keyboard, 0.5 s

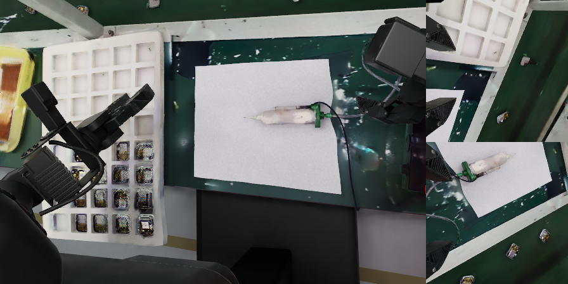R 81 573 154, -41 85 34, 47 -12 88, 84. L -365 605 155, 21 71 67, 91 -39 12, 70. Camera 717, -32 95 8, 95 32 0

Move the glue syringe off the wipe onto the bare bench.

R> a50 f25 s21 k5 q11 l7 x9 L> d29 f10 s26 k13 e7 j3 x10
